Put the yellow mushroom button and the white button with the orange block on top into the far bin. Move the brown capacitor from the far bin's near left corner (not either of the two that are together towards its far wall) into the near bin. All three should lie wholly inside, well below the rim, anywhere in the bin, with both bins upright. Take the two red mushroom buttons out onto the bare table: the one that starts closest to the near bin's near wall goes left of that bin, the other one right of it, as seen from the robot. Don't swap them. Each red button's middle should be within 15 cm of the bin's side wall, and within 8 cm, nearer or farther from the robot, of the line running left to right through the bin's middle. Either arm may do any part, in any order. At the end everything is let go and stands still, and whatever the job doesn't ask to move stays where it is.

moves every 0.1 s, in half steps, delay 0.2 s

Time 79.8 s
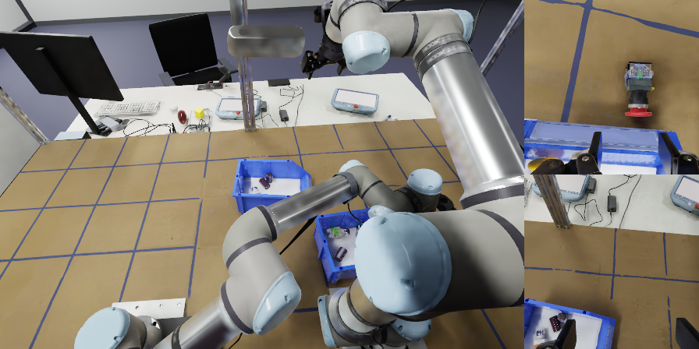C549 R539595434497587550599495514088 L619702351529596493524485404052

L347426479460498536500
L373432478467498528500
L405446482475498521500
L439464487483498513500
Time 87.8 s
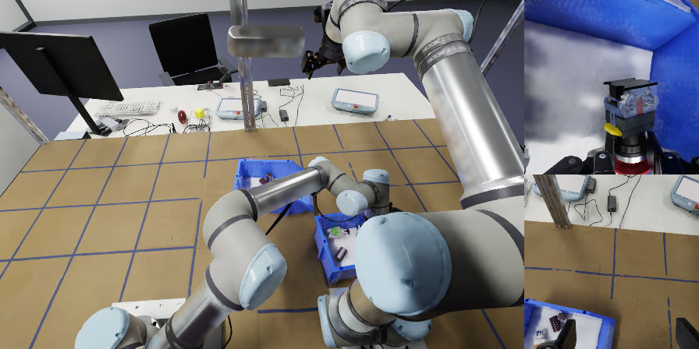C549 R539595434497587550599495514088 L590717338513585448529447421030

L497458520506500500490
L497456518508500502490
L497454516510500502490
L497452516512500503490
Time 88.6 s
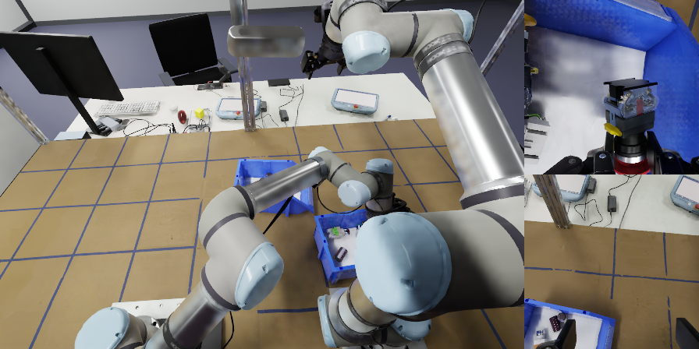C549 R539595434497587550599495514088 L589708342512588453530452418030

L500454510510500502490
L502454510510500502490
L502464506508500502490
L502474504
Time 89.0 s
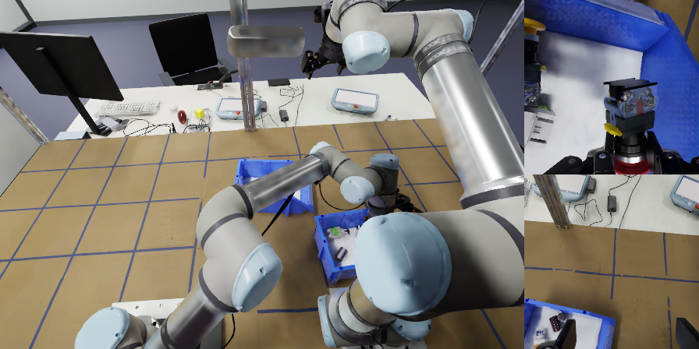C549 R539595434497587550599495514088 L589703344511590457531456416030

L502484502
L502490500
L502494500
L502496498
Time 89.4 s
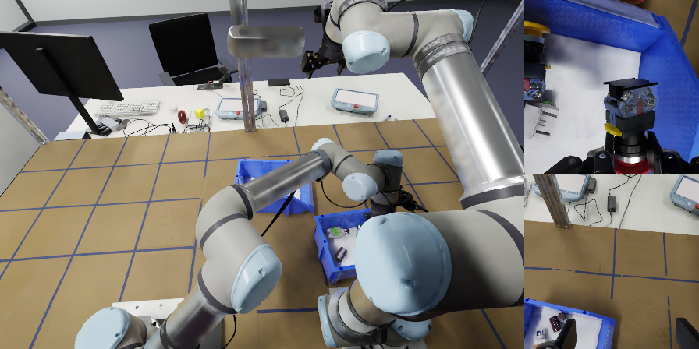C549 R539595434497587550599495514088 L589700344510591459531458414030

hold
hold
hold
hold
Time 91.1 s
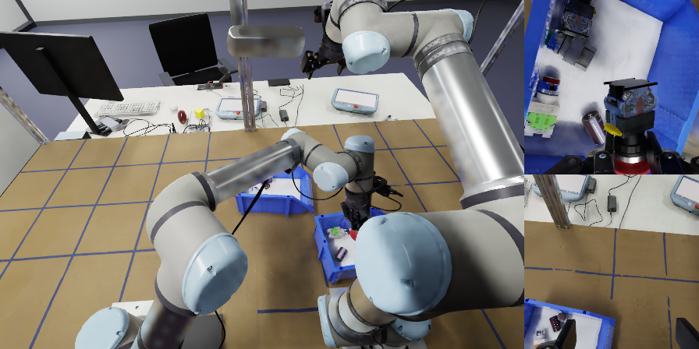C549 R539595434497587550599495514088 L567688350515592465544462419030

L287482470506466504490
L302494461506468504490
L324504456506472502490
L356508459504476502490
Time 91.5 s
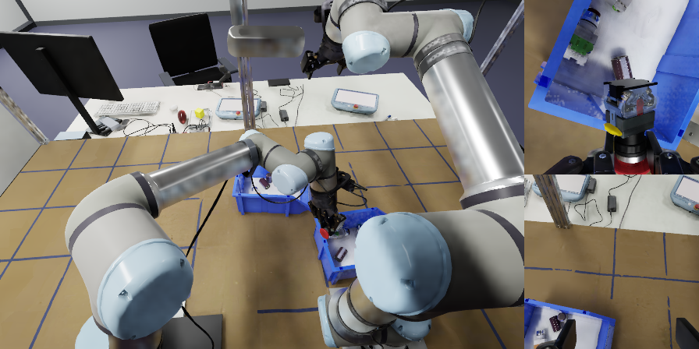C549 R539595434497587550599495514088 L541683349518593469556464425030

L393510467504482502490
L431508477502488502490
L459508486502492502490
L478506493
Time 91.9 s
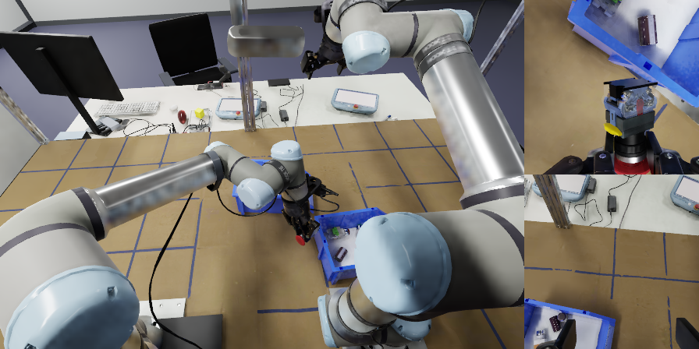C549 R539595434497587550599495514088 L523683344521594473563466430030

L488504497
L494502500
hold
hold
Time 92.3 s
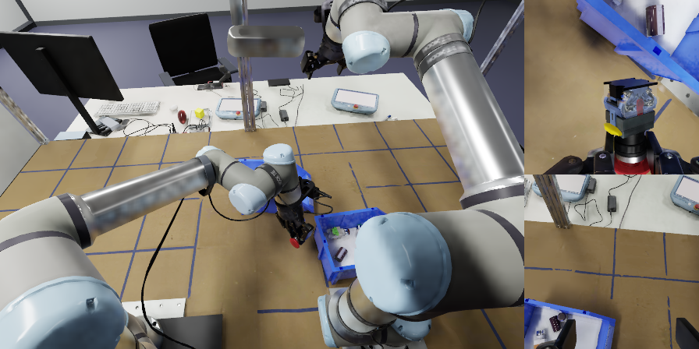C549 R539595434497587550599495514088 L519684343521594474565467432030

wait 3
L500512502498502498490
L498524502
L498536504496502496490
L498544504494500496490
L496548504494500496490
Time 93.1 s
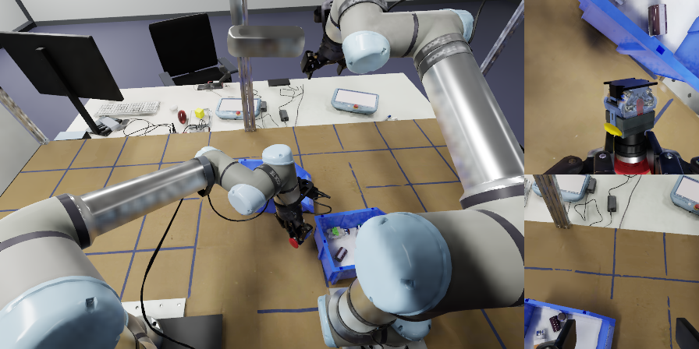C549 R539595434497587550599495514088 L518685343521594474565467432030

L496550504494500496490
L496552504494500496490
L496548504494500496490
L498548504494500496490
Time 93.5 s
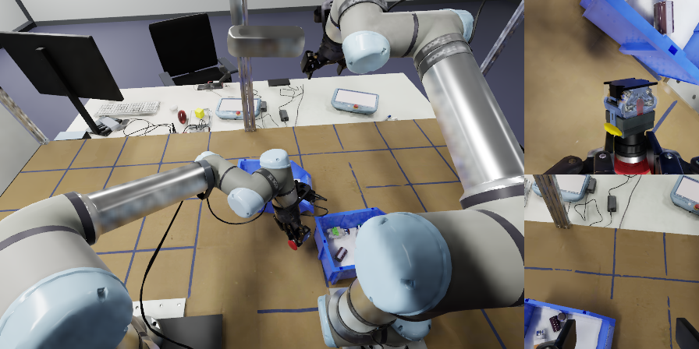C549 R539595434497587550599495514088 L518690344522593472565464433030

L498548502494500496490
L498550502494500496490
L498550502494500496490
L498550502494500496490
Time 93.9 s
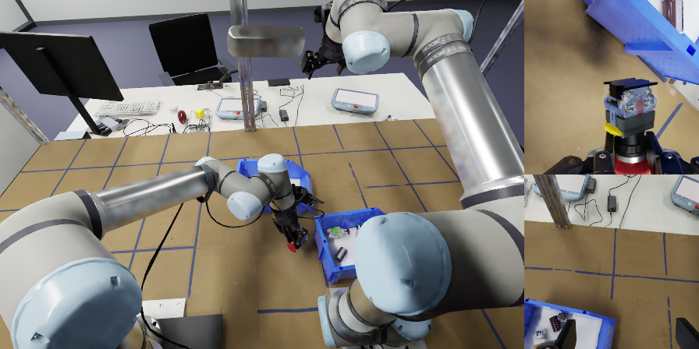C549 R539595434497587550599495514088 L517696344524592470564462433030

L498550502492500496490
L498550502492500496490
L498548502494500496490
L498548500494502496490
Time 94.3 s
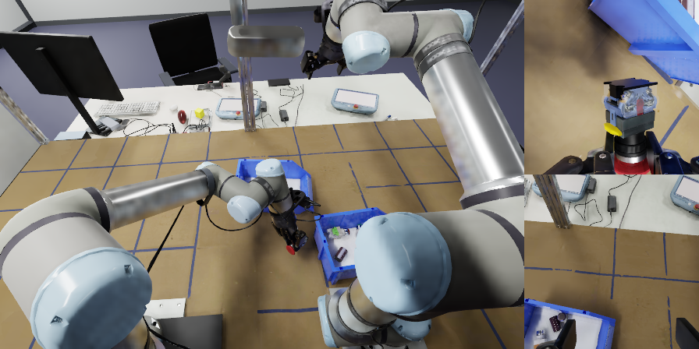C549 R539595434497587550599495514088 L517701345526591468564459434030

L498548500494502496490
L500550498492502494490
L500550498492500494490
L502548498492500494490
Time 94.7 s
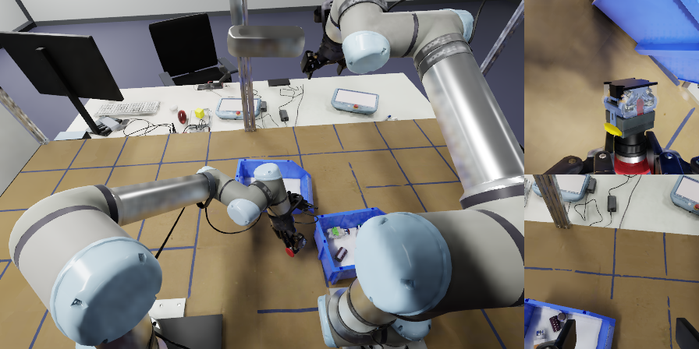C549 R539595434497587550599495514088 L517707345527590466563457435030

L502546498492500494490
L502542498492500496490
L502538498492500496490
L502534496494500496490
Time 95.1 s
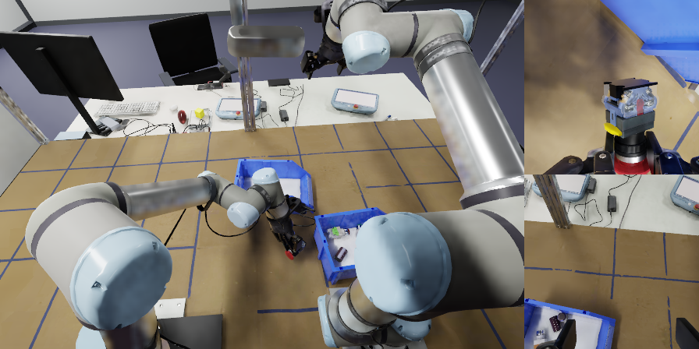C549 R539595434497587550599495514088 L517713345529588463561453437030

L504532496494500496490
L504530496494500496490
L504526496494500496490
L504524496
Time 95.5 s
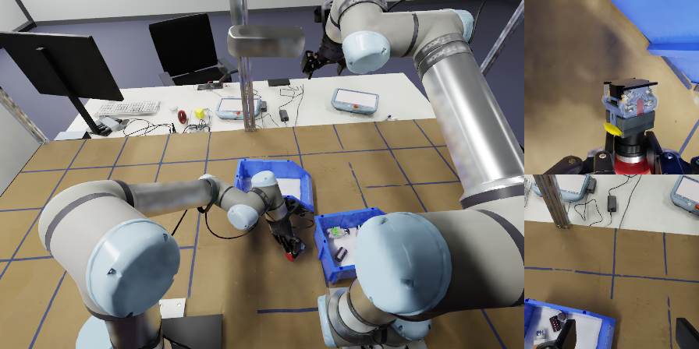C549 R539595434497587550599495514088 L517717345531587461561450438030

L502522496
L502518496
L502518496
L504516496
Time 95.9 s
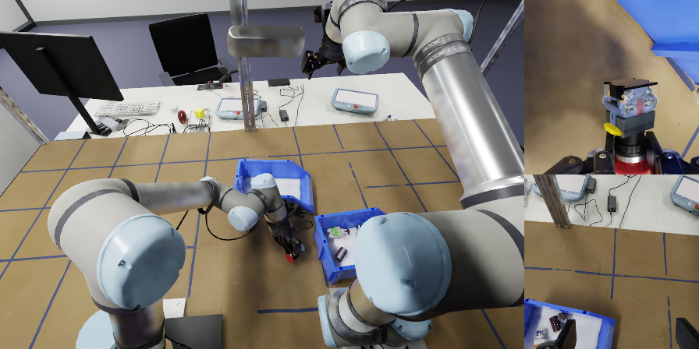C549 R539595434497587550599495514088 L517719345532586460560449439030

L504514496
L504514494
L504512494
L504512494
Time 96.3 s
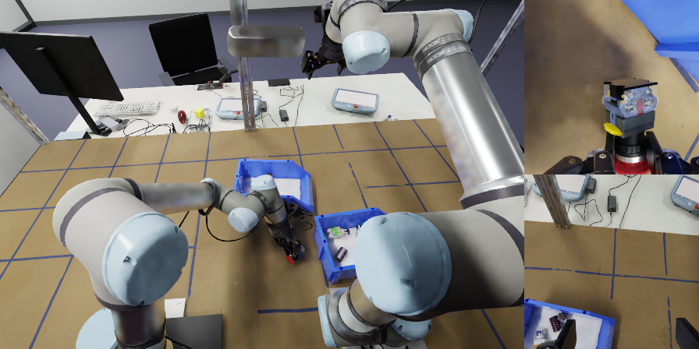C549 R539595434497587550599495514088 L518721344532585459560448439030

L504510494
L504510494
L502510494
L502510496
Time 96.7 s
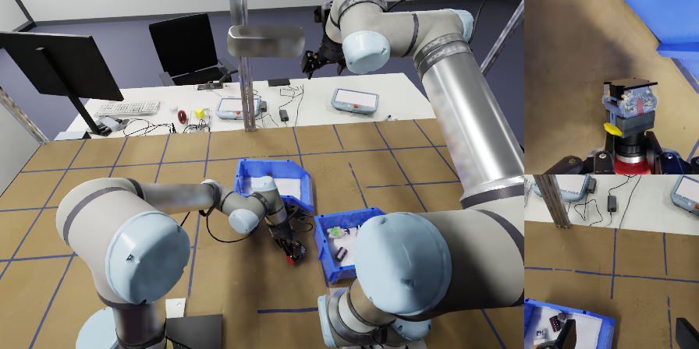C549 R539595434497587550599495514088 L518722344532585459560448439030

L502510496
L504510496
L504510494
L504510494498500498490
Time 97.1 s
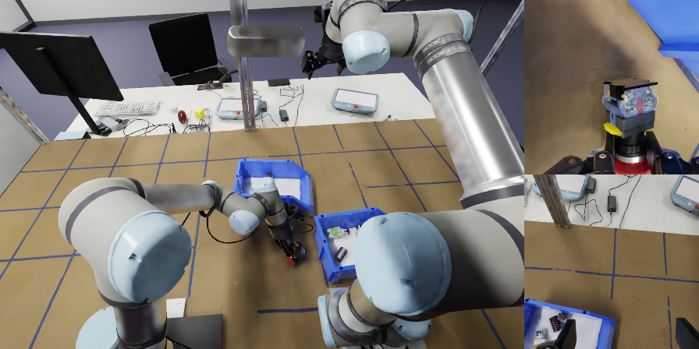C549 R539595434497587550599495514088 L518723344532585459560448439030

L504510494
L502508496
L502506496
L502504498
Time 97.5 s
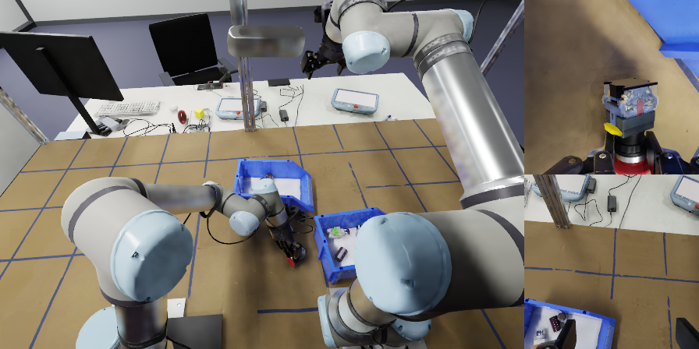C549 R539595434497587550599495514088 L518724343533585459560448439030

hold
hold
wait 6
L500500500500500500516
L500498500500500500516
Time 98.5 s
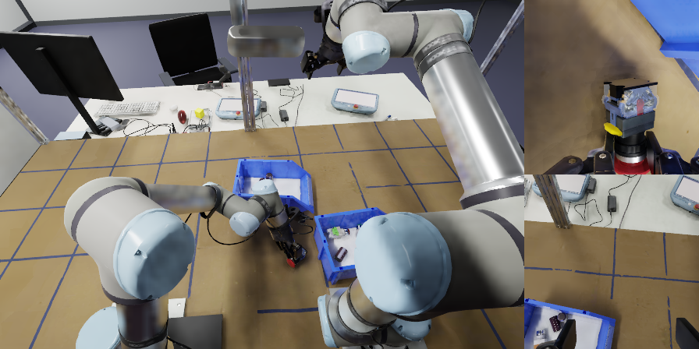C549 R539595434497587550599495514088 L519725343533585459559447439030

L498496502500500500516
L498494502500500500516
L494482504500500502515
L492472508
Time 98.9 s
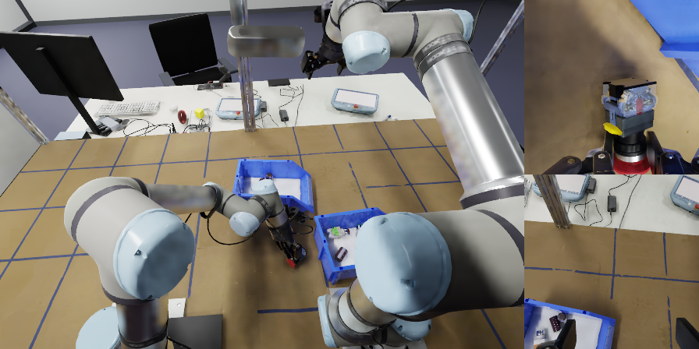C549 R539595434497587550599495514088 L519725343533585459559447439038

L492462510502500502500
L489458512
L492454510506500504500
L492452508508500504500
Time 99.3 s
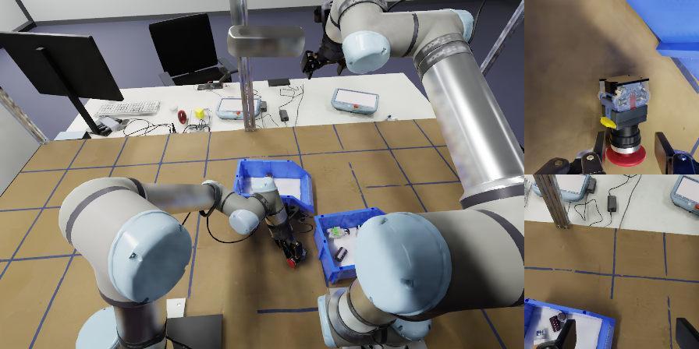C549 R539595434497587550599495514088 L518722344533585459560447439046

L494452506508500506500
L494452504508500506500
L496452504508500506500
L498452502508500506500
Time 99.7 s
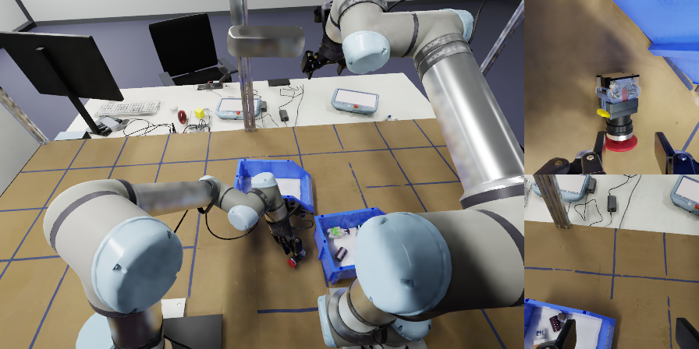C549 R539595434497587550599495514088 L517717345531586461560450438046

L498450502508500506500
L498452500508500506500
L498452500508500506500
L500452498508500506500
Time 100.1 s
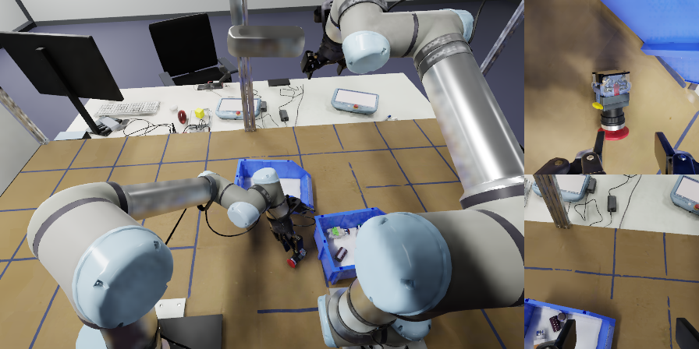C549 R539595434497587550599495514088 L517711345529588463562453437046

L500450498508500504500
L500450498508500504500
L500448498506500504500
L500448498506500504500
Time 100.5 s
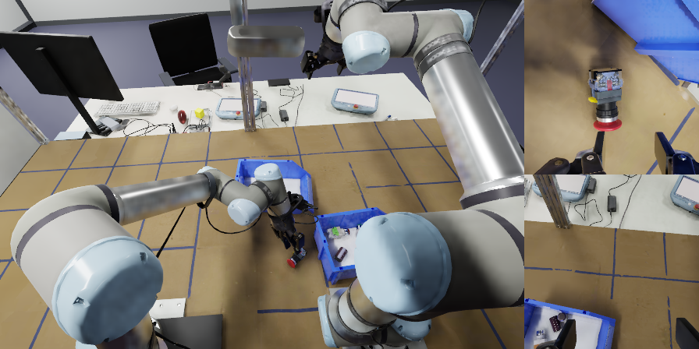C549 R539595434497587550599495514088 L517706345527590466563457435046

L502452498506500504500
L502452498506500504500
L502452496506500504500
L502452496506500504500
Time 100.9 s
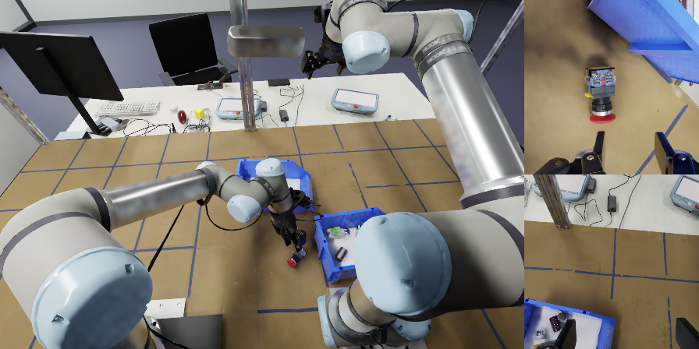C549 R539595434497587550599495514088 L517700345525591468563460434046

L502450496506500504500
L502450496506500504500
L502454496506500504500
L502464496
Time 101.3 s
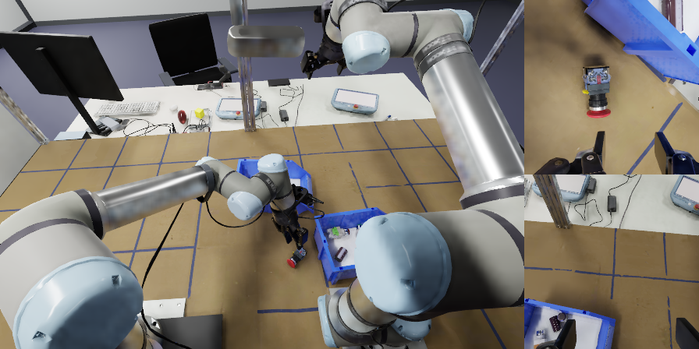C549 R539595434497587550599495514088 L518694344524593470564462433046

L500476498
L500486498
L500492498
L498496500
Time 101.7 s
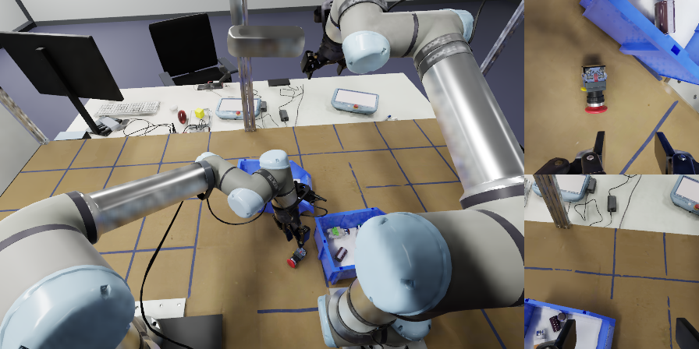C549 R539595434497587550599495514088 L518690344522593472564464432046

L498496500
hold
hold
hold
hold
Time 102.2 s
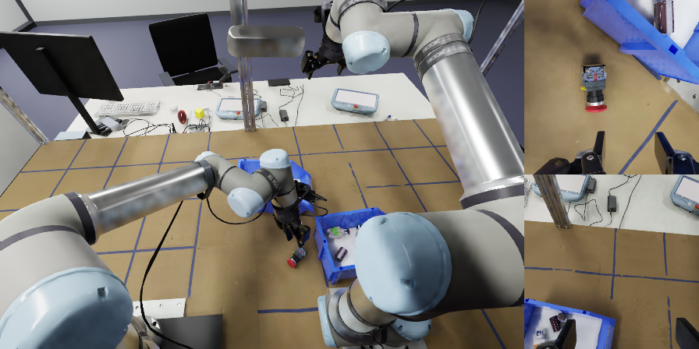C549 R539595434497587550599495514088 L518689344522594472565465432046

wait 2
L504502502
L515500513504504502500
L533496526508508506500
L554496543514514509500
L579494556517518513500
L603492569523524515500
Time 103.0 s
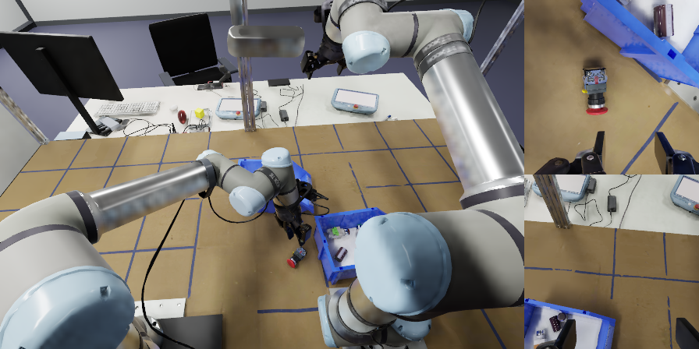C549 R539595434497587550599495514088 L519689345521594474564466431046

L626492578529528517500
L648492581535532518500
L669494578539536520500
L685496571541538520500
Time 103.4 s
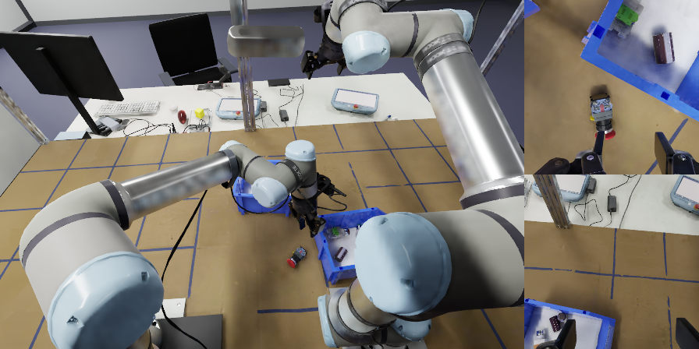C549 R539595434497587550599495514088 L531687353513597481559477423046

L697500559543538520500
L704502544545538518500
L707506528545538516500
L704508512545536516500
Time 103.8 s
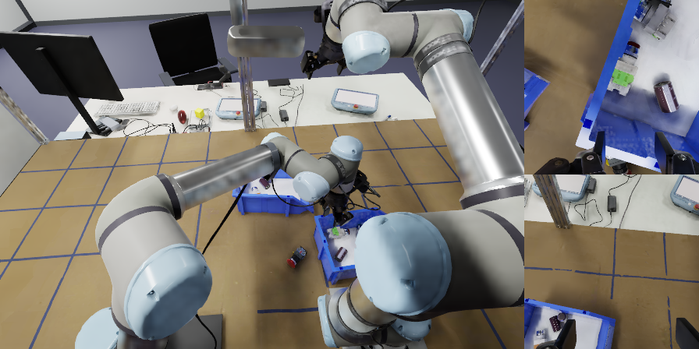C549 R539595434497587550599495514088 L552686363504600497548495412046

L694510495545534514500
L681512480543532512500
L664514468540530510500
L644514461536526510500
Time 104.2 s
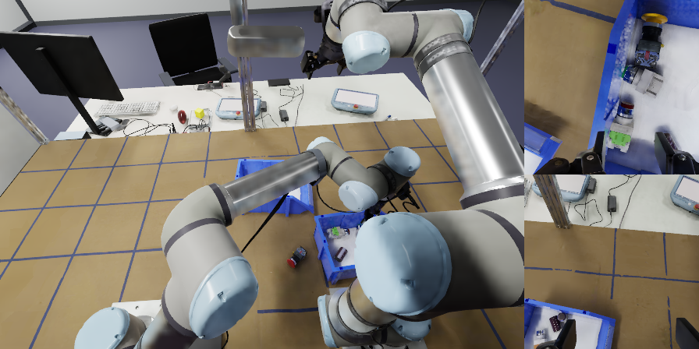C549 R539595434497587550599495514088 L576686366498599516533516407046

L620514460532522507500
L594512462526518505500
L568512469518512505500
L543510478512508503500
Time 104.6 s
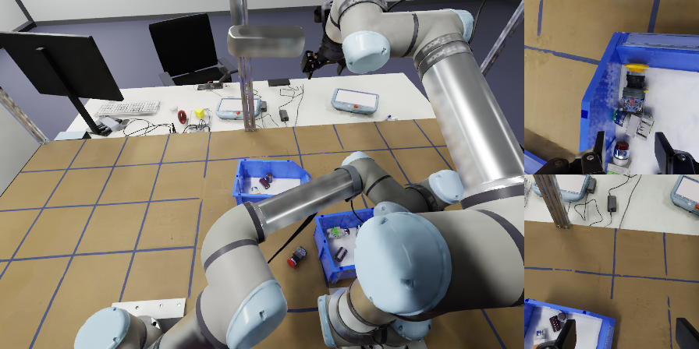C549 R539595434497587550599495514088 L594687362497595531522531408046

L525508487506506502500
L512508493
L506506494
L502506496
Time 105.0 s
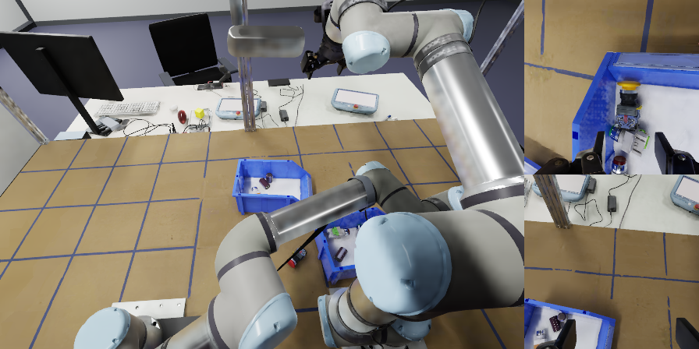C549 R539595434497587550599495514088 L601687359498593537518537409046

L502506496
L500506498
L500506498
hold
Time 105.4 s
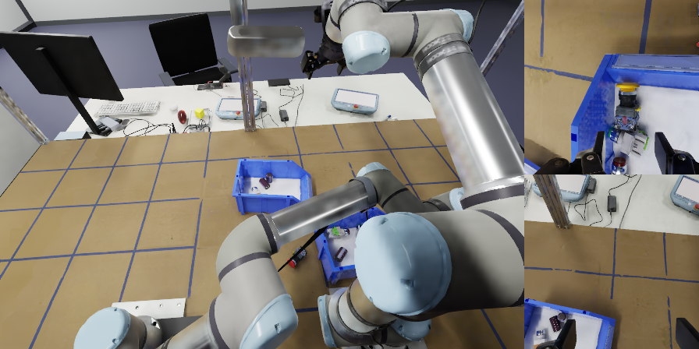C549 R539595434497587550599495514088 L601688359498593538517537409046

hold
hold
hold
hold
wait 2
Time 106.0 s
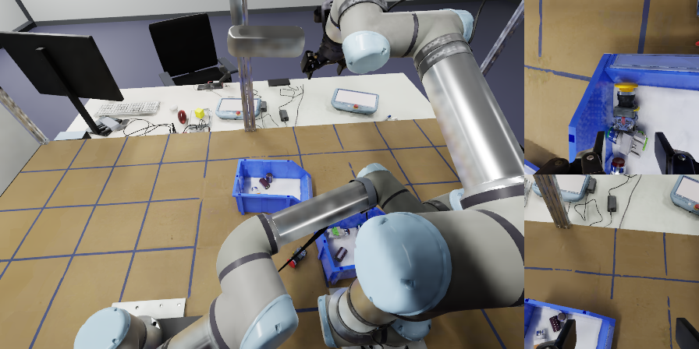C549 R539595434497587550599495514088 L601688358497593538517537409046

hold
L502508506500498500491
L502520510502498500491
L503530512502498500491
L503538516
L503544518
L503548518
